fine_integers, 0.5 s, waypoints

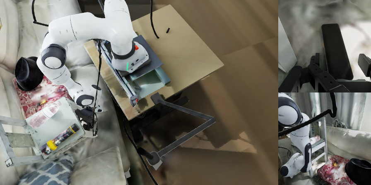R 430 127 -11, 64 37 -68, 52 -85 2, 67. Camera 243 591 1358, -20 -34 -92, -86 51 0
43020,12670,-1147,-26006,-7432,-11528,6713

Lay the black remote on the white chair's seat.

43054,12826,-3117,-26016,-7354,-11625,6689
